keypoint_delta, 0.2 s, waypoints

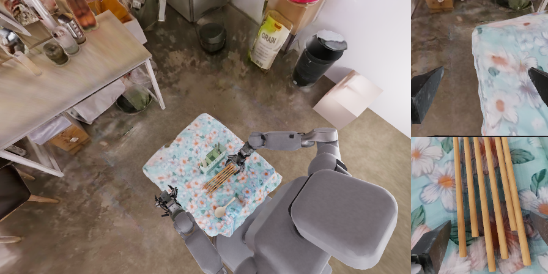R 166 1372 348, -46 79 -41, -65 2 76, 85. L -255 1241 194, -54 59 60, 77 4 64, 88. Camera 1392, 0 92 39, 100 0 0

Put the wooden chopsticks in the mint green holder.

R500502500475501530526500469
